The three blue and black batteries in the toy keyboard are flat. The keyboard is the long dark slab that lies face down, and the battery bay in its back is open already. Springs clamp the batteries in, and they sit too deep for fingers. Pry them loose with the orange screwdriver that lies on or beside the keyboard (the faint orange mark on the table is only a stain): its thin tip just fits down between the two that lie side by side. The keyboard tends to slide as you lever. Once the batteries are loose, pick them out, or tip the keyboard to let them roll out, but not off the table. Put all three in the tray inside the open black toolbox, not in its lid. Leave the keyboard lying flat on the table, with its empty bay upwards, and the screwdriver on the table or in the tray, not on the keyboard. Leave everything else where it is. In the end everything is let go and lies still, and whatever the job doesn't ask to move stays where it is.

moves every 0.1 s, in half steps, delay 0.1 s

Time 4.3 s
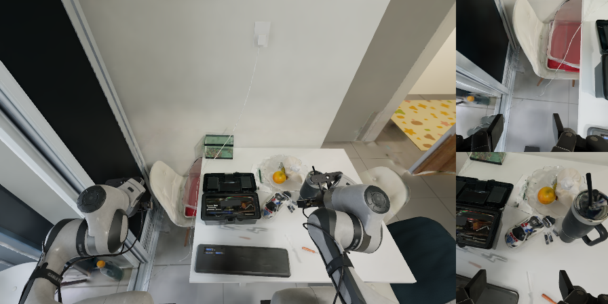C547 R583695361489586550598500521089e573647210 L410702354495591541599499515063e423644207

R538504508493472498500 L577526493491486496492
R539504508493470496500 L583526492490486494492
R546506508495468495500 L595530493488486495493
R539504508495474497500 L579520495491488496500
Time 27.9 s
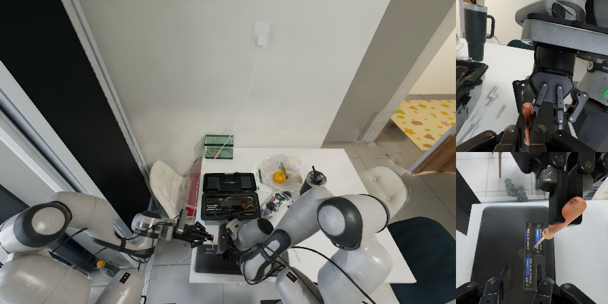C547 R490774336450587502504500600036e581630312 L482754345596525490496479402010e368640304

L498506499
hold
hold
hold
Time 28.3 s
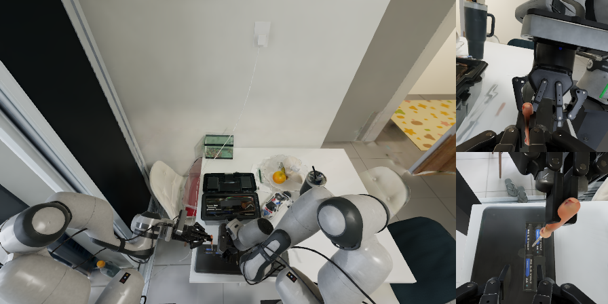C547 R490773336450587502504500600036e581630312 L481755345596525490496479402010e368641304

hold
L504504501
L505506505
L508512506
L508518508
L508522508
L509524512
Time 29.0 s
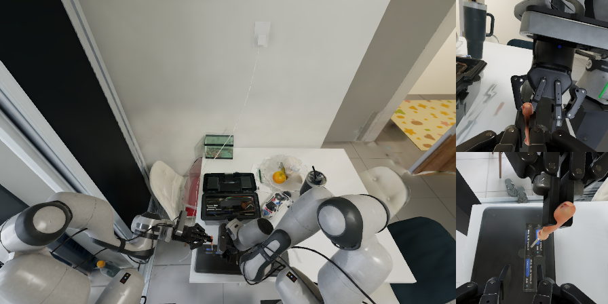C547 R490773336450587502504500600036e581630312 L481756344596524490495478403010e368642305

L508520512
L508518514e480530518
L506518513e478530517
L505522511
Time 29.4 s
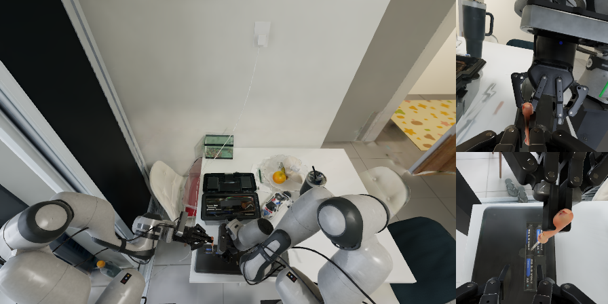C547 R490773336450587502504500600036e581630312 L482757344597524490495478403010e366644306

L505526509502498506490
L506528507502498508490
L507530502501498510490
L506528498501500510490
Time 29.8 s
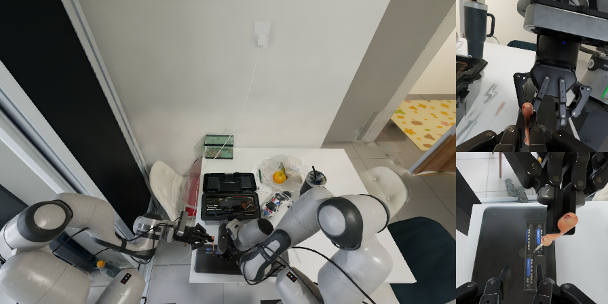C547 R490773336450587502504500600036e581630312 L482758345597523490496478402010e364646307

L505524496500500508490e495512512
L505520496502500506490e496512509
L504516499
L504512499
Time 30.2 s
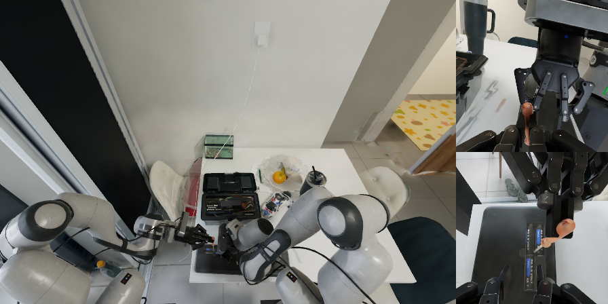C547 R490773336450587502504500600036e581630312 L483760345596525491496478402010e364647308

L502512499
L502512499
L502512499
L502512499
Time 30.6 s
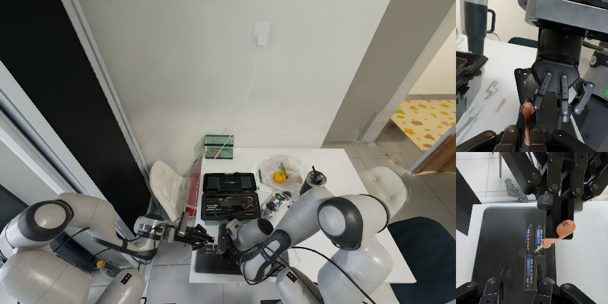C547 R490773336450587502504500600036e581630312 L483760345596525491496478402010e364647308

L502512499
L502512499
L502512499
L502512499
L500512500
L499516502493500506490
L498520507485500506490
L495526512473500507490
L494530514464502506490
L495534514462502506490
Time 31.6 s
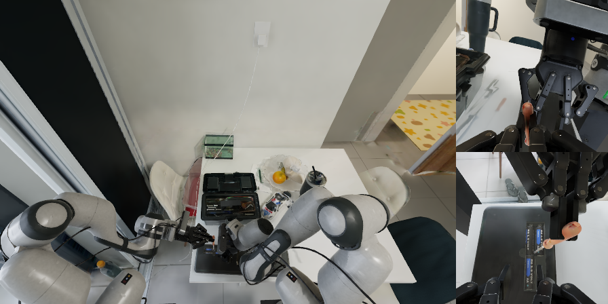C547 R490773336450587502504500600036e581630312 L483760347596524490497472404010e364648310

L496538509460504507490
L497540503463504508490
L498540499465504509490
L498538494469504508490
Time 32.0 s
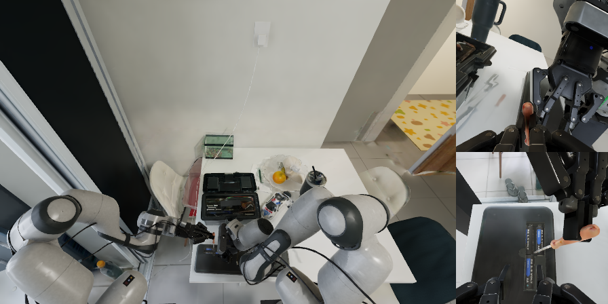C547 R490773336450587502504500600036e581630312 L483762350597522486497456410010e366651314

L499536490473506507490
L499534488473506507490
L499532488473506507490
L500534485471506506490
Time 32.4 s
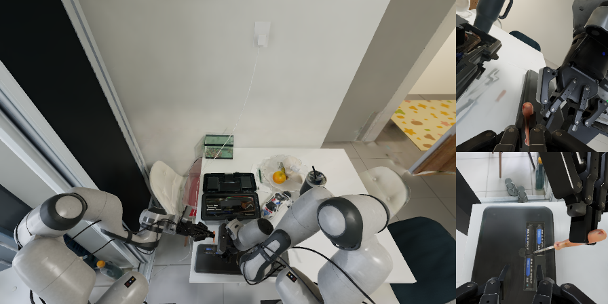C547 R490773336450587502504500600036e581630312 L483764353596521483497445416010e367653318

L502534485469506507490
L502534485468506505490
L503532487468506505490
L502528483474506505490
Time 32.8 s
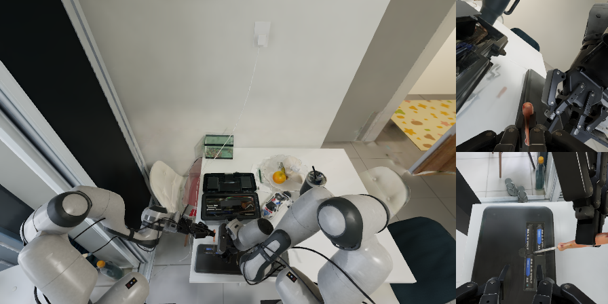C547 R490773336450587502504500600036e581630312 L483766355596519481497436424010e369655320

L502526483476506504490
L502524485478506504490
L502522485482506503490
L502518483488506501490
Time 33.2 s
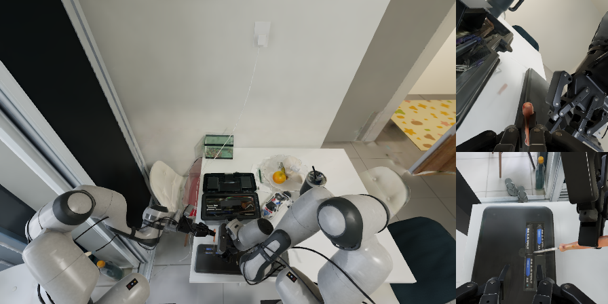C547 R490773336450587502504500600036e581630312 L483767356596518479498429430010e369657323

L501516481492506502490
L501514481494504502490
L501514481495504504490
L501514481495504504490
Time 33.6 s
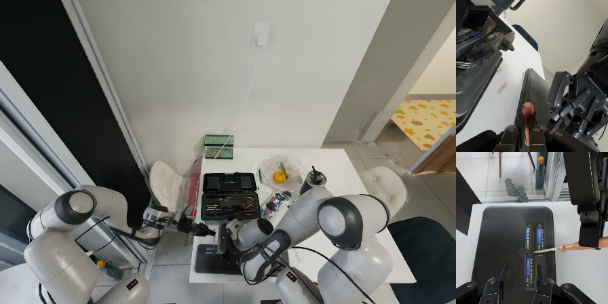C547 R490773336450587502504500600036e581630312 L484768356596517478497427432010e369658323

L501514481495506504490
L501514481495506504490
L501514481495506504490
L501512481497504503490
L501512481497504503490
L501512481497504503490
L501512481497504503490
R496502501499500502500 L502512483496504501490
R494504502499500504500 L500510485496504501490
R486506502501500510500 L502506491496504501490
R478510504500500515500 L501504496496504501490
